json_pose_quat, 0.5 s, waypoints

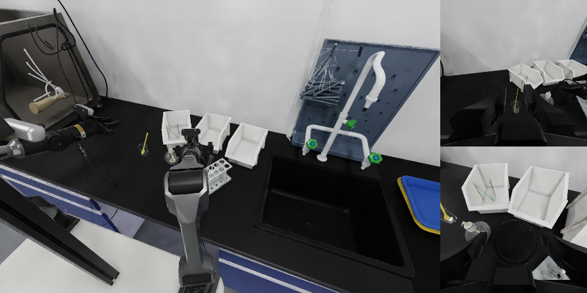R 454 -88 119, 69 33 -64, 43 -90 1, 98. L 358 227 265, 95 -17 -25, -18 -98 -1, 29. Camera -136 -410 746, 70 23 -68, 32 -95 0
{"right": {"position": [0.454, -0.088, 0.119], "rotation": [0.091, -0.884, -0.202, -0.412], "gripper": 0.098}, "left": {"position": [0.358, 0.227, 0.265], "rotation": [0.050, 0.787, -0.077, 0.610], "gripper": 0.029}}

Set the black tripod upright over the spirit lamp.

{"right": {"position": [0.454, -0.091, 0.102], "rotation": [0.093, -0.892, -0.184, -0.403], "gripper": 0.099}, "left": {"position": [0.367, 0.225, 0.250], "rotation": [0.052, 0.799, -0.077, 0.595], "gripper": 0.030}}
